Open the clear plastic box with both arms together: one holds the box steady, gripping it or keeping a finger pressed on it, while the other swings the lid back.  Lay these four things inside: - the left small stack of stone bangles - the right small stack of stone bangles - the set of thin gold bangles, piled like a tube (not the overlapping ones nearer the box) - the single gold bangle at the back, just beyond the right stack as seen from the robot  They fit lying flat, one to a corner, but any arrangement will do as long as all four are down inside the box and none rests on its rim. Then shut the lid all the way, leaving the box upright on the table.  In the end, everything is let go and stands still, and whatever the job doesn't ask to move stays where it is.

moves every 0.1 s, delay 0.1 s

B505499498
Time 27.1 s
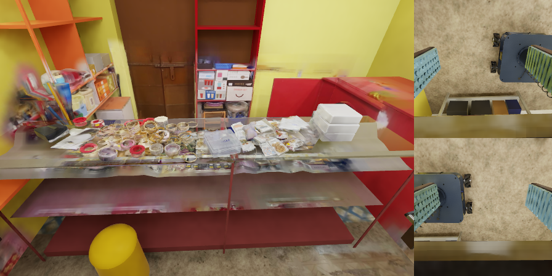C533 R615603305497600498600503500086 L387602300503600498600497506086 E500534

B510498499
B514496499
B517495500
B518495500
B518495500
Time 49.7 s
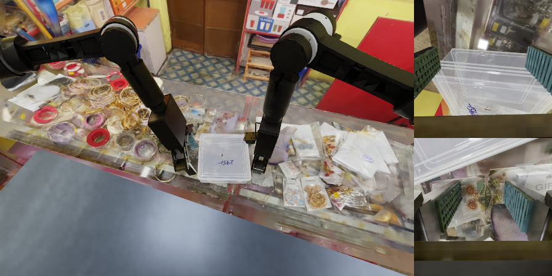C557 R540635313510599497535500594047 L493634313534593484503516599085 E519557

R498500500 L503500500
R498500500 L502500500
R498500500
R498500500
R498500500
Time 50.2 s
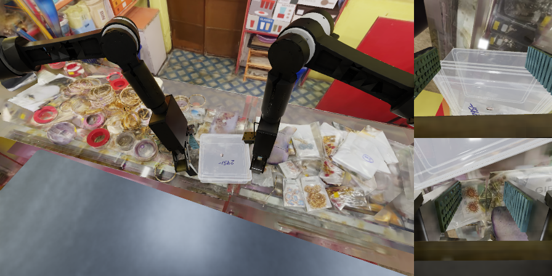C557 R539635313510599497535500594047 L494634312534593484504516599085 E519557

R498500500
R498500500
R497500500
R498500500
R498500500
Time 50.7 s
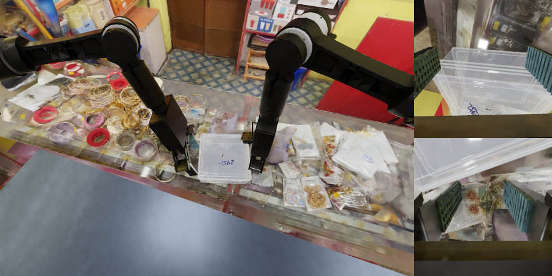C557 R538635313510599497535500594047 L494634312534593484503516599085 E519557

R498500500
R500500500
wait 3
R499499500 L500500500499499500500
R499498500 L500500501497499501500
R499497500 L500498500495499501500
R499496500 L500497499494499500500
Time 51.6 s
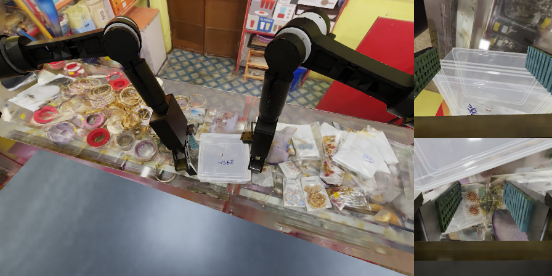C557 R538635313510599496536500593047 L494634313533592482504518598085 E519557

R499494500 L500496499492500500500
R499493500 L501496499490499500500
R499493501 L501495499490499501500
R500493501 L500495499490499501500
R499493500500500502500 L501495499489499500500
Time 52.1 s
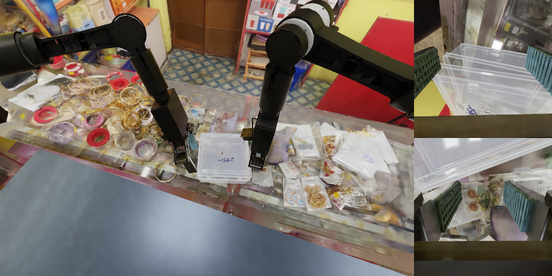C557 R538632313510599497536500593047 L494632312533589467504534594085 E519557

R499493501 L501495499489499500500
R499494502502501506500 L501496499490499501500
R497495502504501510500 L501496499490499501500
R498497503506501514500 L501497499493499500500
R497499501507500517500 L501498500497499500500
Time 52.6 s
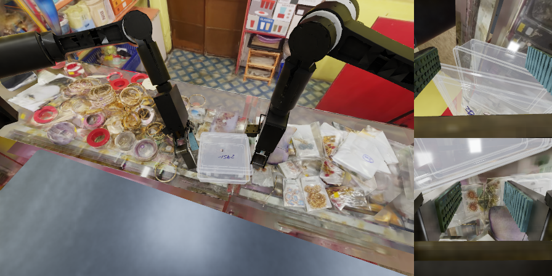C557 R536629314499600501536500593047 L494629311532581452504550587085 E519557

R500499503506501517500
R499499502506501517500
R499499502506501517500 L500500500
R499499502507501518500 L499500500
R501498502505501514500
